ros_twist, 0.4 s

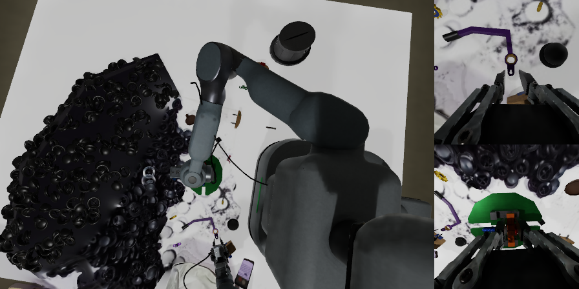R 335 -65 185, 4 -1 -100, 12 -99 2, 23. L 186 277 33, 21 -44 -88, -92 -39 -2, 29. Camera 246 -89 1187, 2 -12 -99, -99 -16 0

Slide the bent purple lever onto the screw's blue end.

right_twist: {linear: {x: 0.000, y: 0.000, z: 0.000}, angular: {x: 0.00, y: 0.00, z: 0.00}}
right_gripper: {position: 0.023}
left_twist: {linear: {x: 0.007, y: -0.011, z: -0.023}, angular: {x: 0.00, y: 0.00, z: 0.00}}
left_gripper: {position: 0.028}
